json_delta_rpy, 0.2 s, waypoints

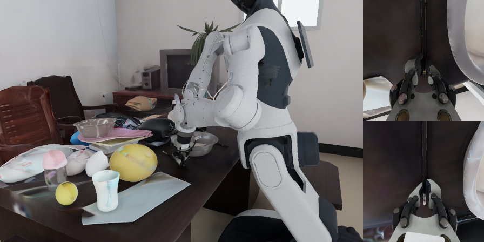R 285 -91 12, -30 9 -95, 28 96 0, 5. L 251 246 12, 23 -15 -96, -54 -84 1, 6. Camera -256 1226 493, 44 -86 -26, -89 -46 0

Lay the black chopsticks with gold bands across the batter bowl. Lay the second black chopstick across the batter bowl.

{"right": {"position": {"x": 0.4, "y": -2.4, "z": 24.6}, "rotation": {"roll": 0.0, "pitch": -0.1, "yaw": -0.1}, "grip": 0.00}, "left": {"position": {"x": 2.5, "y": 1.0, "z": 23.6}, "rotation": {"roll": -0.1, "pitch": -0.5, "yaw": 0.0}, "grip": 0.00}}
